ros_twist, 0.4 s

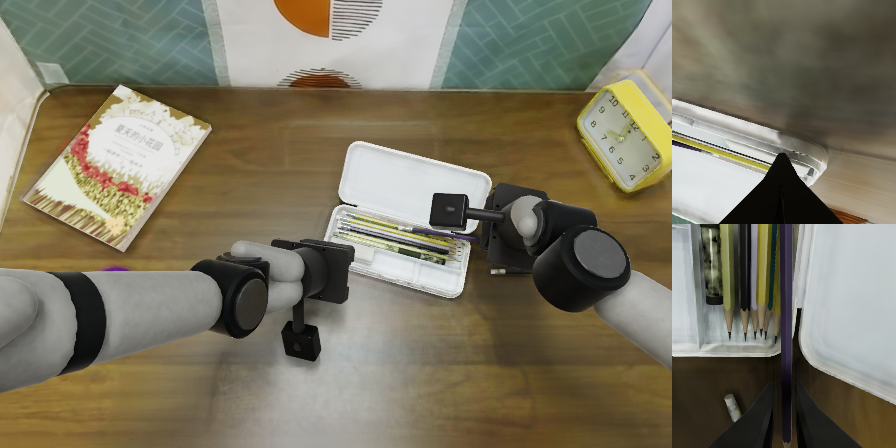R 457 -93 31, 18 7 -98, 97 -18 17, 13. L 428 122 27, 44 -40 -80, 26 91 -32, 0. Camera 201 138 664, 40 -2 -92, 0 -100 3

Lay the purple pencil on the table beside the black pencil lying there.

right_twist: {linear: {x: -0.001, y: 0.001, z: 0.000}, angular: {x: -0.01, y: 0.01, z: 0.00}}
right_gripper: {position: 0.000}
left_twist: {linear: {x: 0.002, y: 0.000, z: 0.000}, angular: {x: 0.00, y: 0.00, z: 0.00}}
left_gripper: {position: 0.000}
